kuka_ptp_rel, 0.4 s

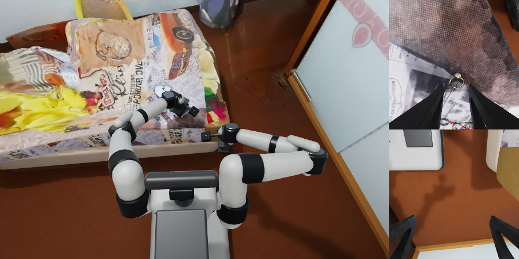R joints -53 73 -74 -142 -6 59 -58, 294 -180 118, -4 0 -100, 100 -2 -4, 89. L joints -55 14 -65 -66 -26 10 -71, 522 28 43, 0 -3 -100, -85 52 -2, 31. Camera -156 -25 1171, 45 -2 -89, -3 -100 0

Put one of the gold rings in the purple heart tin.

R: GRIP(89.6)
L: PTP_REL {A1 1.38, A2 -2.38, A3 0.21, A4 3.18, A5 -1.89, A6 -0.44, A7 -0.34}
L: GRIP(30.8)
